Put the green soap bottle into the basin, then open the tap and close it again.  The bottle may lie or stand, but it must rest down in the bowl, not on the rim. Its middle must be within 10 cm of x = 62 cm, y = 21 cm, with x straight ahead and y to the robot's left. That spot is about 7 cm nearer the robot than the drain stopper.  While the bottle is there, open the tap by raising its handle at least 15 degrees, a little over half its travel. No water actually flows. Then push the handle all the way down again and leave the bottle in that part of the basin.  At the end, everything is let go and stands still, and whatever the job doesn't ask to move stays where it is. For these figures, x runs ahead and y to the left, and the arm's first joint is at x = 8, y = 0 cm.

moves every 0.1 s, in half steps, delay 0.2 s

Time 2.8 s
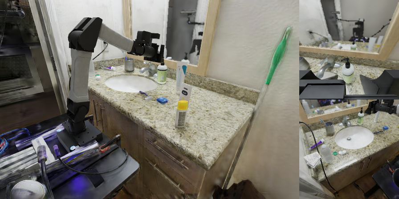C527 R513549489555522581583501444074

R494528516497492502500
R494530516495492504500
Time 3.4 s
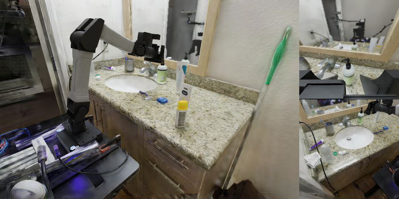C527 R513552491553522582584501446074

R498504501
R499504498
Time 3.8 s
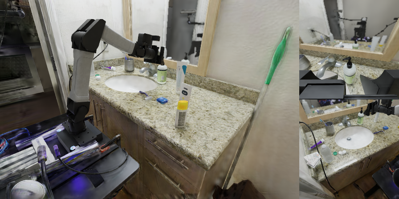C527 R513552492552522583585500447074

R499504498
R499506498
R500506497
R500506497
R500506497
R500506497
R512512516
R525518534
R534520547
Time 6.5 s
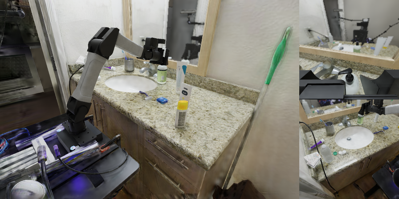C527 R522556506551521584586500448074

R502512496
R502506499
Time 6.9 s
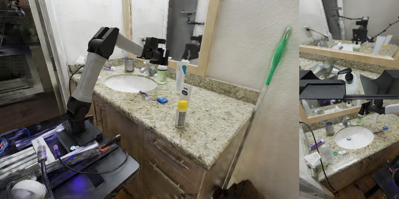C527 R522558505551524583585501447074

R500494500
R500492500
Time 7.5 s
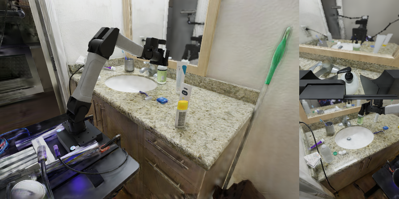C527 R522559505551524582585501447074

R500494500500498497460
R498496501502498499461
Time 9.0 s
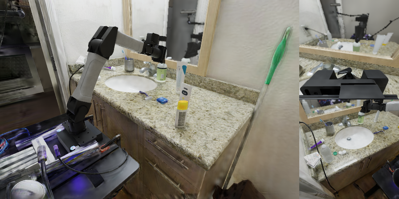C527 R522556505551530581584502446022

R506434505513500488490
R506436505513500488490
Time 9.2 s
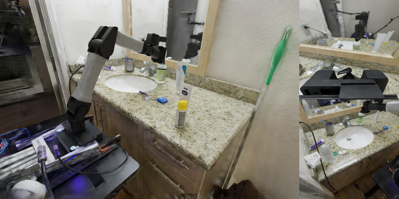C527 R522556504550531581584502446022

R505442504512500489490
R504452502510500490490
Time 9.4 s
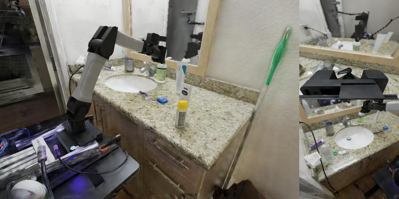C527 R522554505551529581584502446022

R501458502509500491490
R501462502507500493490
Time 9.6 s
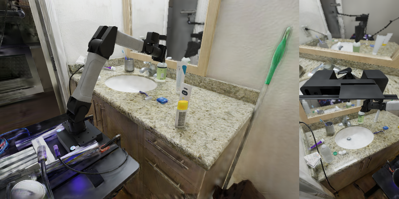C527 R522553505551529581584502446022

R500464500507500493490
R500468500506500495490
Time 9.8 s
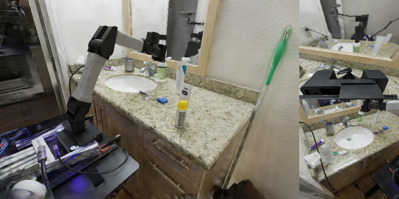C527 R522553505551528581584502447022

R500474500505500496490
R500488500
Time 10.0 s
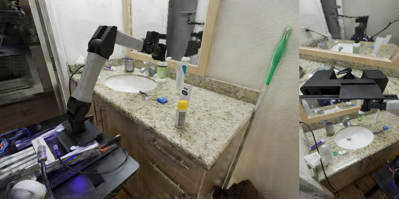C527 R522550505551526582585501447022

hold
R500512500
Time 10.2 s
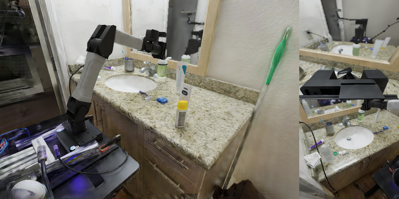C527 R522547505552523582585501447022

R500516500
R500514500
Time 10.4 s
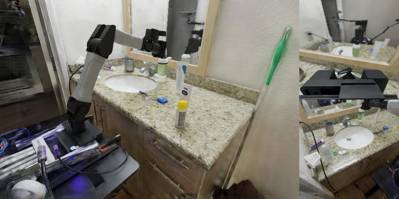C527 R522547505552523582585501447022

R500514500
R500514500
R500514500
R500514500
R500514500
R472514495
R447516491
R419518484
R402512484
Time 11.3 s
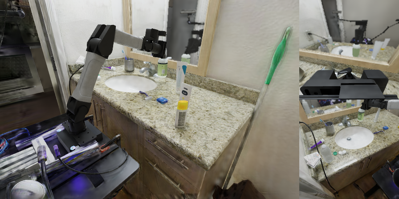C527 R521548505551524582585501447022

R401498485
R437486488508504494490
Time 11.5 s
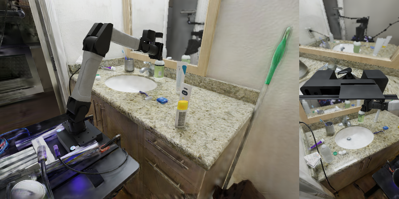C527 R512551504549528582586501448022

R445488488509506496490
R443496487508508497490
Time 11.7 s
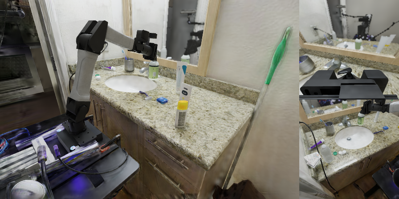C527 R504551503548528583587500450022

R427512481504508499490
R447514484503508500490
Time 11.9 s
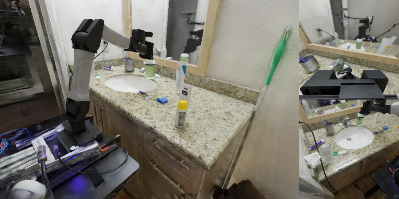C527 R500549503548525584587500450022

R442524498503506500490
R445532505504506502490
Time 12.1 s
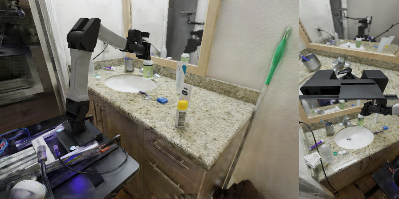C527 R494550502549526583586500450022

R436546504501508502490
R451538501501508502490
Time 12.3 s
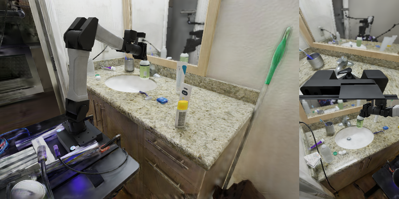C527 R490551503549525584586500450022

R457544509501508504490
R464548516502508503490
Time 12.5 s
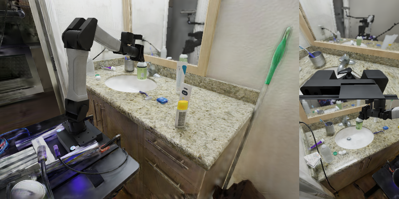C527 R485554504548527583587499450022

R460560524502508503490
R475566513498510504490
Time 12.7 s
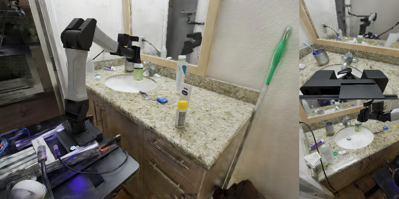C527 R480556506548527584587500451022

R472596520495508506490
R478622524490508507490
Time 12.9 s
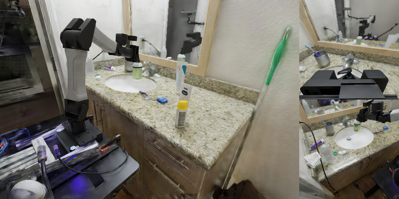C527 R477555508548524584587501450022

R480638524489508508490
R486650522487506509490
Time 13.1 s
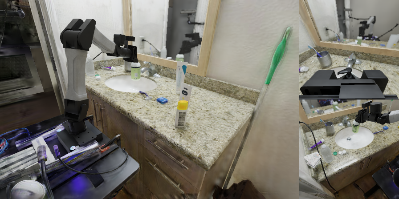C527 R475557511549523584586501450022

R495646521490506507490
R503626515494506505490
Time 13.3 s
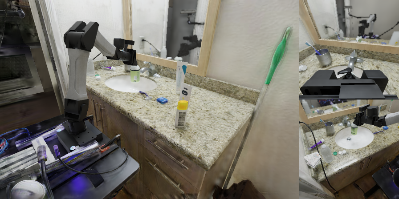C527 R473566513548527583586501450022

R511618512495506504490
R513606511497506502490
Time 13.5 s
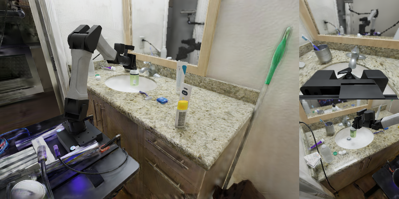C527 R473574516548529583586501449022

R514598509498506501490
R514592505498506501490
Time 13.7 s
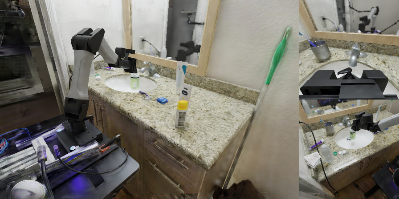C527 R474579517548529583586501449022

R511580502
R510566500
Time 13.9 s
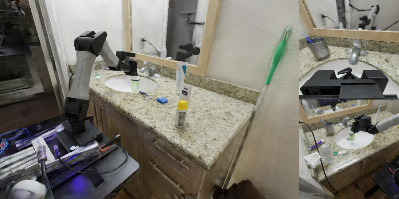C527 R474585518548530582586501449022

R508554497
R506552495
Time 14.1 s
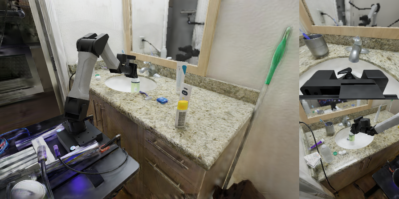C527 R474587519548530582586501449022

R505554494
R504562492
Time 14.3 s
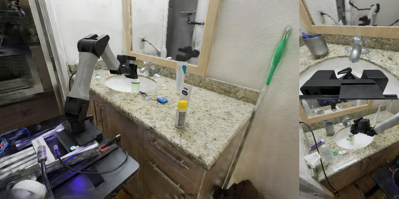C527 R475588519548528583586501449022

R504568492495504504490
R505572489494504505490
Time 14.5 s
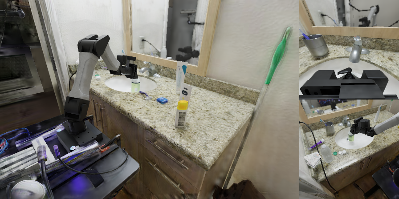C527 R475588520548527583586502449022

R505566489495504504490
R505556489495504504490
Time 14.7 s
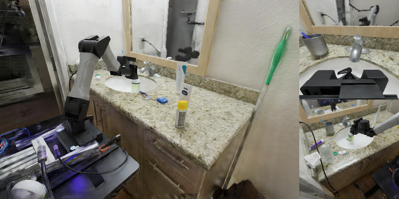C527 R475590520548528583586502449022

R505550489497504502490
R503548488497504502490
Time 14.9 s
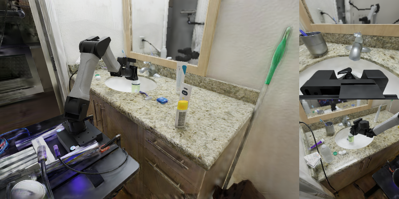C527 R475591520548528583586501449022

R503548488495504504490
R503550488495504504490
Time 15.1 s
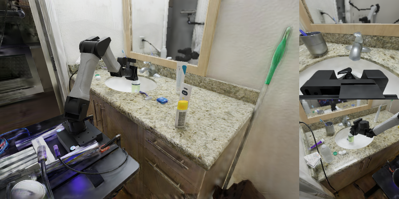C527 R475591520548527583586502449022

R502550486492504503490
R501540484492504503490
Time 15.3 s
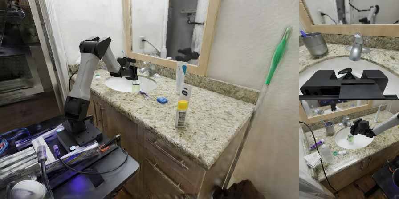C527 R475592521548527583586502449022

R502524486494504502490
R503508490
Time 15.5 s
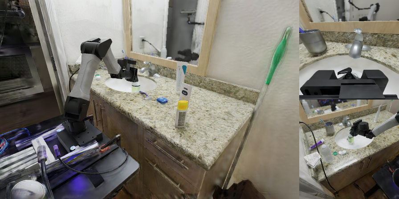C527 R475596520549529582586502449022

R502500496
hold
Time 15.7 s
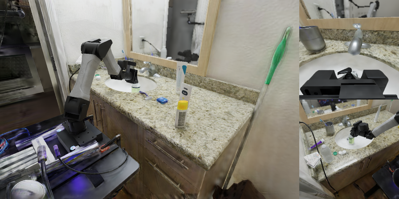C527 R475597519549530582585502448022

hold
R500500497500500500540
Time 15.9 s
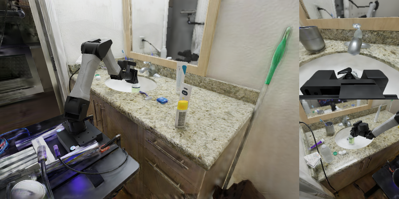C527 R475597519550530581585502448022

R500502497500500500540
R499502498500498500540
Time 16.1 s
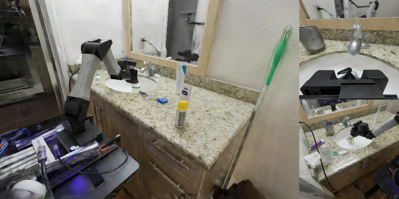C527 R475597519550530581585502447025

R496510495496498501527
R497516492492498503508
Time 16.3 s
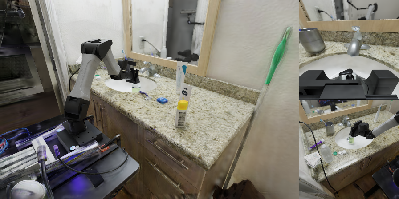C527 R476595520550527582585502447066

R497516492492498503505
R495516494492498503500
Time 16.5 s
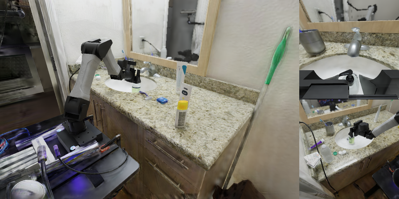C527 R476595520550527582585502447075

R495514494492498503500
R494514495494498502500
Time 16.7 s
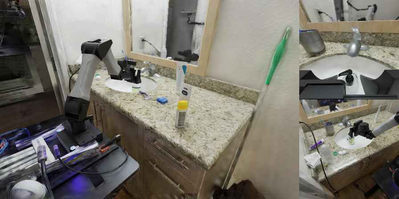C527 R476595519551527582585502447074

R494512495494498502500
R495510496
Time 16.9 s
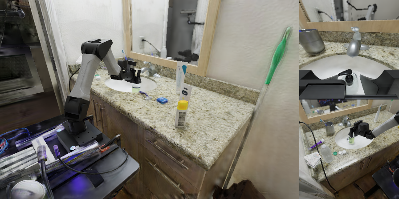C527 R476596519550528582585502447074

R490478490
R484446482
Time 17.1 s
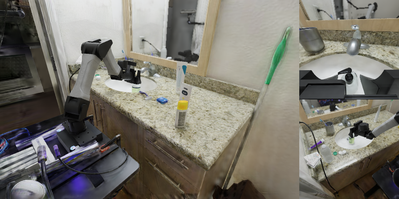C527 R476597518550529581585502447074

R483396473505500496500
R483346473516500491500
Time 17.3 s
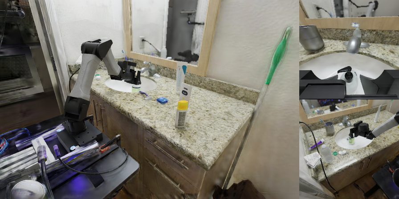C527 R475598516550533580585501447074

R499326486532502482489
R513336493538504475489
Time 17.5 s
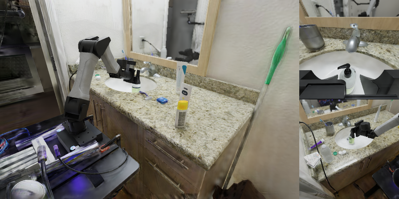C527 R474590513550532581585501447074

R536374519539508469491
R553398543541508468500
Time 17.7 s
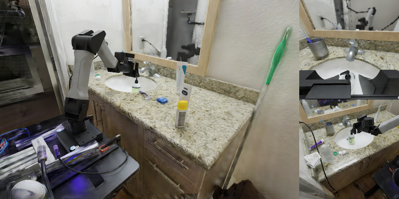C527 R474575513551522583585503447059

R564420565538508470500
R573438581534508475500
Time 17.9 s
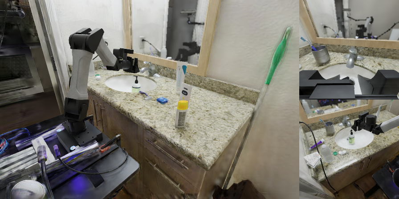C527 R476570514552513584585501447052

R567452580528508480500
R546460560521504485500
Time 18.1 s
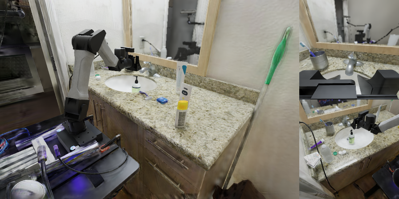C527 R481567520554505584584500446056

R535464551518502487500
R529466548516502488500
